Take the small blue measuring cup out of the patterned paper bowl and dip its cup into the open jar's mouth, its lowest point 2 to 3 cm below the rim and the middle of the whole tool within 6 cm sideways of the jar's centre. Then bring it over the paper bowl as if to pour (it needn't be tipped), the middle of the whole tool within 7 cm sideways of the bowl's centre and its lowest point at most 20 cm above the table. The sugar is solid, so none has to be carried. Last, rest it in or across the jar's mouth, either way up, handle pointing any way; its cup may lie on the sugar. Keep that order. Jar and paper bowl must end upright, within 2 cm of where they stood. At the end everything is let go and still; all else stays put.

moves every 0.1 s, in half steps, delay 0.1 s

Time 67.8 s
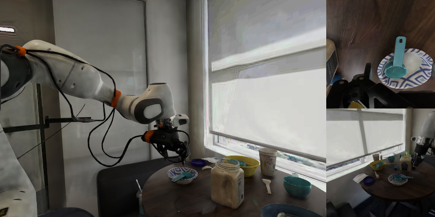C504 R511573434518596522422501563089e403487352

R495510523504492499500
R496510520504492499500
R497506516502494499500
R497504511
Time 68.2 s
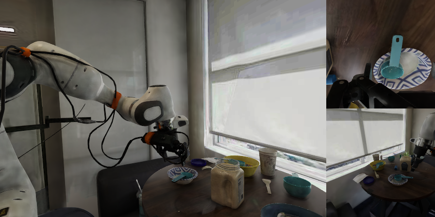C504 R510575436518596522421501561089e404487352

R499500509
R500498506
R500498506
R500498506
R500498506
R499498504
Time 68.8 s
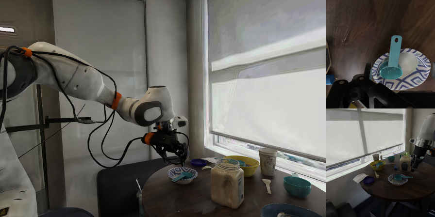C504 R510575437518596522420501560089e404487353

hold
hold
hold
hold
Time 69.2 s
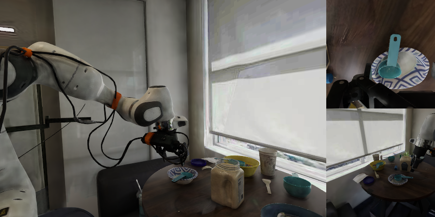C504 R510575438518596523420501559089e404487353

R499526498502502499460
R499554496500506500460
R499552496500506500460
R498558494500508500471
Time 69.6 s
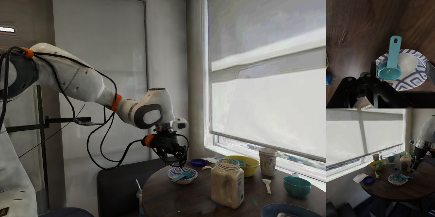C504 R510578438518595524420500560071e405487353

R499554496500510500481
R499548496500510500491
R499544496500510500500
R501538496500510500500
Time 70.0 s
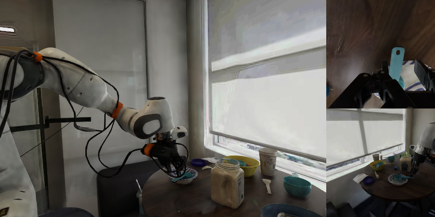C504 R510586438519595523421501561046e407487355

R501532496500510500500
R501526496500508500500
R501518497500508500500
R499516498500506500500
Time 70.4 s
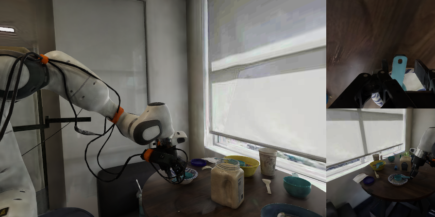C504 R510591437519595523422500563046e408487356

R499516498498506501500
R499518498
R501518497
R501512496
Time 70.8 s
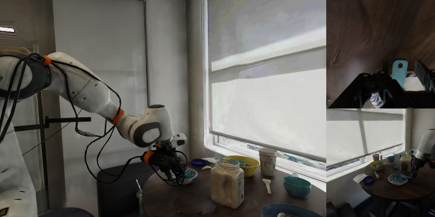C504 R509593438519596523422500563046e409487357

R503508495
R501504496
R501502496
hold
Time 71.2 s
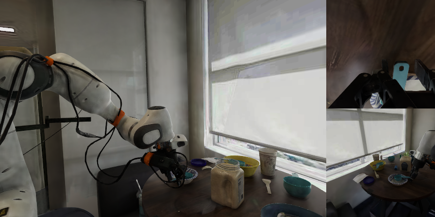C504 R509595438519596523422500563046e410487357

hold
hold
hold
hold
hold
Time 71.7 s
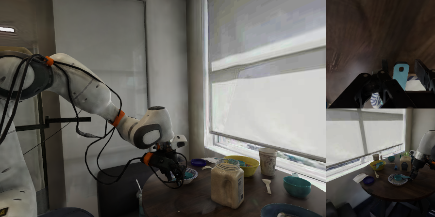C504 R509595437519596523424500565046e410487357

hold
hold
hold
hold
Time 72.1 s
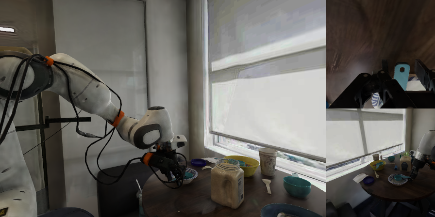C504 R510595437519596522424501565046e410487357

hold
R500498500502500499460
R500498500502500499460
R500498500501500502460
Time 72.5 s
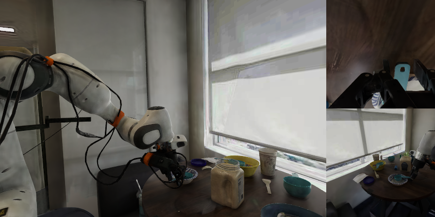C504 R510595437520596522424501565038e410487357

R497498499501500502468
R497498499501500502478
R498498501501500502480
R498498501501500502480
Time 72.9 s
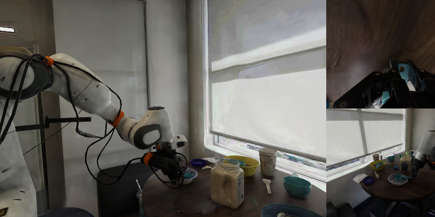C504 R510595437520596522424501565021e409487357

R498498501501500502480
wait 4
R497476499
R499452498
R502414493
R507382489
R515362481
R521356472
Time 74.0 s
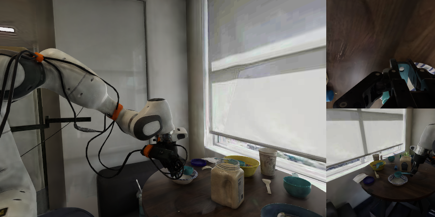C504 R510584436519596522424500565021e406487355

R532360461
R539366452
R548382445
R553396441
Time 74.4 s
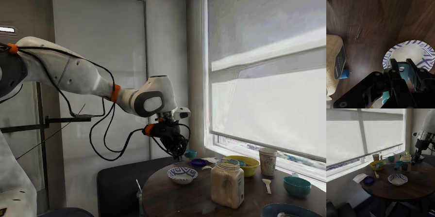C504 R514563431520595523425500567021e401487350

R555420443498494501490
R554438445498494501490
R539464464496494501490
R526484483496494501490
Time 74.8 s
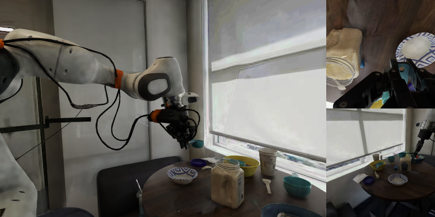C504 R520551422521595523426500567021e401487349

R516496499496494501490
R514502504496494501490
R514502504496494501490
R511500503498494501490
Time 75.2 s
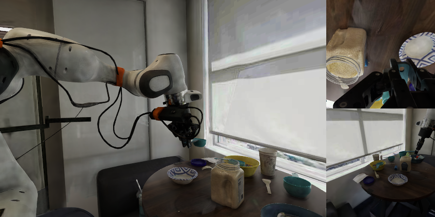C504 R522549420520595523425500567021e401487349

R511498503498494501490
R511498503498494501490
R511498503
R511498503
R511498503
R511498503
R509500501
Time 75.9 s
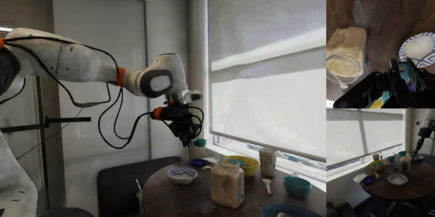C504 R522549420520595523424501565021e402487349

R505500503
hold
hold
hold
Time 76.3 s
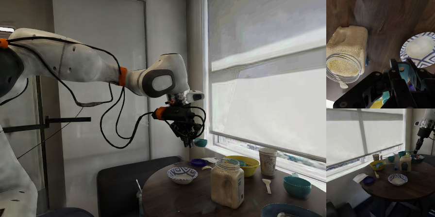C504 R523549420520595522424501565021e403487350

hold
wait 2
R516500478
R536498455
R553496435
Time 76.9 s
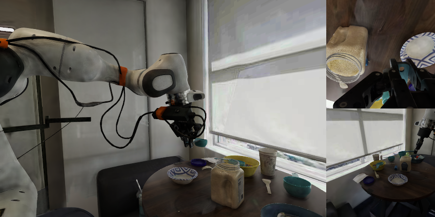C504 R524549419520596522424501564021e404487350

R562494426
R554496439
R555496441
R555496441
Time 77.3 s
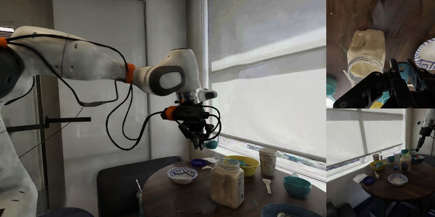C504 R532549408520596522424501565021e407487350

R543498457
R544504454
R547508451
R543526457
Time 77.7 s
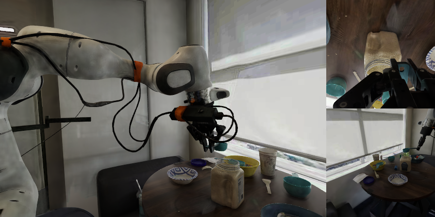C504 R539549400520596522424501564021e410487351

R537540463
R525536479
R515536495
R509534503
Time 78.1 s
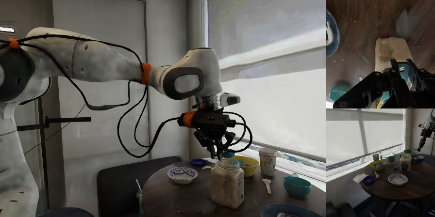C504 R543554394518596521423500564021e414488352

R504532507
R500534506
R498532507
R496528508
